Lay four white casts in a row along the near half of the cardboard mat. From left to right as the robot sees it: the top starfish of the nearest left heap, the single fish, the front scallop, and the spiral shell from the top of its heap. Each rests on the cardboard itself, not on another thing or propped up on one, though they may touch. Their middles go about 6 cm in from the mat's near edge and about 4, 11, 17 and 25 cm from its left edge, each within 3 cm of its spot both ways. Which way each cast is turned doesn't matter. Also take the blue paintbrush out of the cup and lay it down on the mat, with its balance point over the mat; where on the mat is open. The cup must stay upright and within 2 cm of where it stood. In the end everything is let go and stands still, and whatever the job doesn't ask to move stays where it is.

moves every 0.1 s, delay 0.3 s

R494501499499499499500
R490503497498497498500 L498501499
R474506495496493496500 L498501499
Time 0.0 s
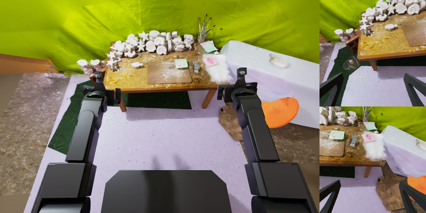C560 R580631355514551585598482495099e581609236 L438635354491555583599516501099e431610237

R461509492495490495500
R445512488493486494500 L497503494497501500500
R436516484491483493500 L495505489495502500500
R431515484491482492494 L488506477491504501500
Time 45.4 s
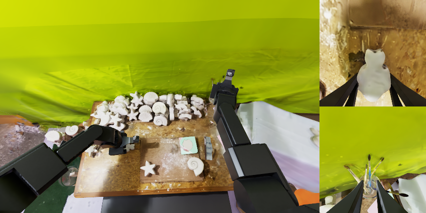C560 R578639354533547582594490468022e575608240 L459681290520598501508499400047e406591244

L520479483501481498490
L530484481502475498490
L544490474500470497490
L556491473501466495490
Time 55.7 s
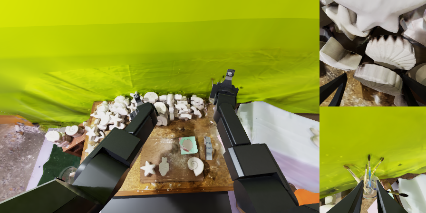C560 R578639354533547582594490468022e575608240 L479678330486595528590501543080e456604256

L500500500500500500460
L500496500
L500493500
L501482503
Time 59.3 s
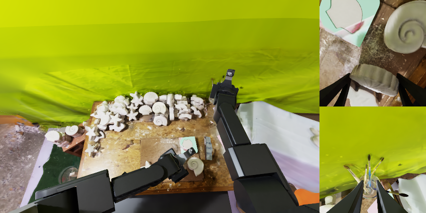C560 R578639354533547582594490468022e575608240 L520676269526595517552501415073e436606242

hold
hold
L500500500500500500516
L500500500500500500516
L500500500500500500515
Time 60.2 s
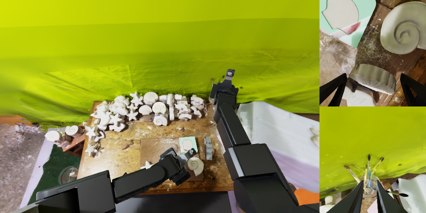C560 R578639354533547582594490468022e575608240 L521676268526595517552501415087e437607242

L500495500
L500491500
L500478501
L499467502
L491460504503497497500
L476461507504494497500
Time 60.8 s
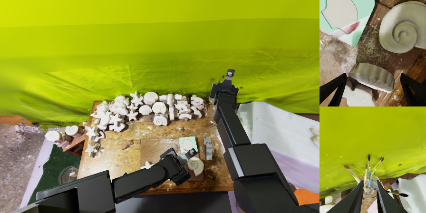C560 R578639354533547582594490468022e575608240 L521675268525596515552500415087e436606242

L456470506505491497500
L445475509506487497500
L431483509506484497505
L427486510507483496505
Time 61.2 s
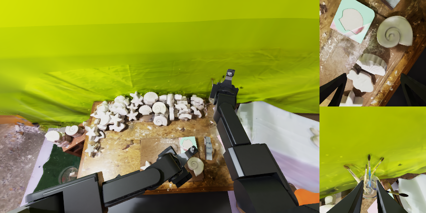C560 R578639354533547582594490468022e575608240 L518662267528594518556499417087e429605239

R501501503 L423488509506482497505e446471461
R501502505 L423487510507482497500e450467461
R503506511498500501500 L424486509507482497505
R505510515 L422486510507483498500
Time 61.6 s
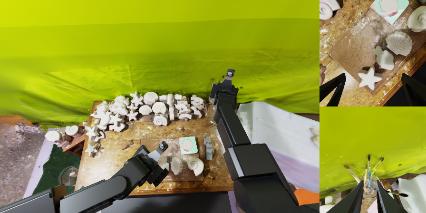C560 R578639354533547582594490468022e575608240 L493657270528591531572501431091e410597228

R509512519 L422486511507483498500
R511515518 L423486511507483499500
R511516515497501500500 L433487509506485500500
R510515512497501500500 L441488510505488500500
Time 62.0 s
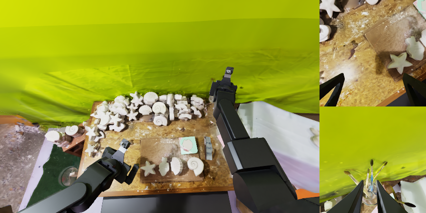C560 R578640359532547582595491469022e575606245 L465653272525586544588499452095e393584215

R508511508 L460490509504492500505
R507509504 L469493507503495502505e492486490
R506506501 L483496505502498501500e497494493
R505504499 L489498503
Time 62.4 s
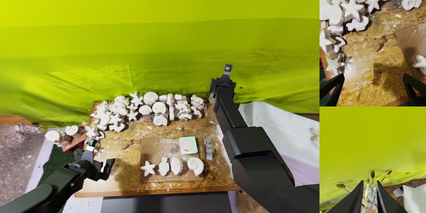C560 R581644365532548582595490469022e575604252 L443650274519583553595497470096e383572209

R504502499 L494497505
R504501500 L494497505
R504501500 L494497506
R504501500 L494497505
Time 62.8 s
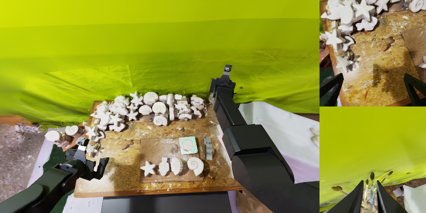C560 R581646366532549581595490469022e575603254 L439650274517582555596498473099e382569206

R502500500 L495497504
L496498503
L497498502
L498499502
hold
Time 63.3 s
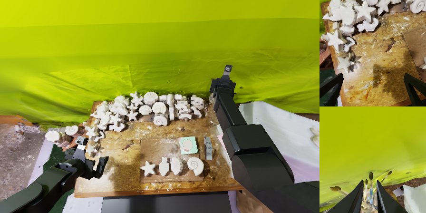C560 R582646366532549581594490469022e575603254 L438649275517582555596498473099e381569206

hold
hold
R501500500500500500479
R501500500500500500479
R500500500500500500492
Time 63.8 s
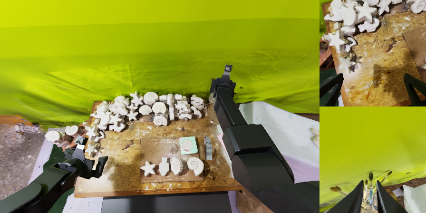C560 R582646366532549581594490469022e575603254 L437649275516582555596499473099e381569207

hold
hold
hold
R500498499
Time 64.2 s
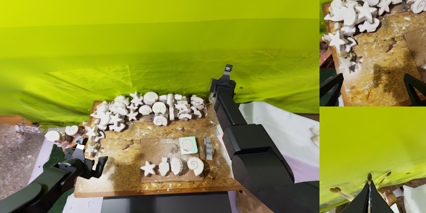C560 R582646366532549581594490469002e575603254 L437649275516582555596499473099e381568207

R500496500501500500500
R501488500503500500500
R501482501505500500500
R501472501507500500500
R503469500507501500500
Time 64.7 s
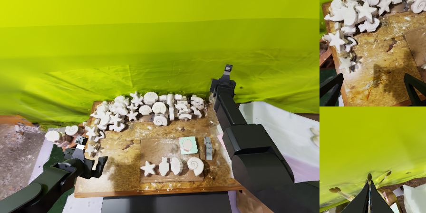C560 R582645366532549581594490469002e575603254 L437649275516582555596499473099e381568207

R504463501509501499500
R504459502509500499500
R504453502509500499500
R504446503509500499500
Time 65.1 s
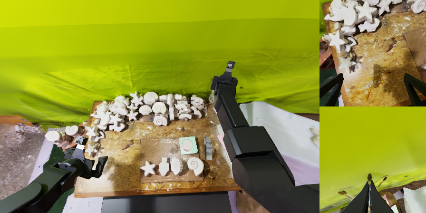C560 R581639366532545583594493468002e575604252 L437649275516582555596499473099e381568207

R500447499507499498500
R497450495506498497500
R485463485501494496500
R473475478496490495500
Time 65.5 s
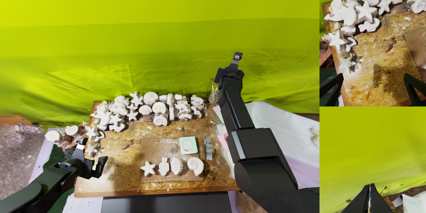C560 R581624367531539587594496467002e577605249 L437649275516582555596499473099e381568207

R456491470490484492500
R448501466487481491500
R443507462485479490500
R443509460484479490500
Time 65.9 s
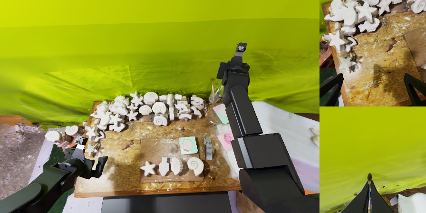C560 R575613361526543587597491476002e580605246 L437649275516582555596499473099e381568207

R442509461484479490500
R442510461484479490500
R442511461484479491500
R443513460483479491500
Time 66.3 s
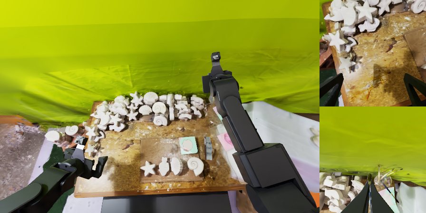C560 R554619346509563577597477508002e583606241 L437649275516582555596499473099e381568207

R442517462483479492500
R440519465484480494500e476504508
R441524468485481494500e471504509
R444533467483482493500
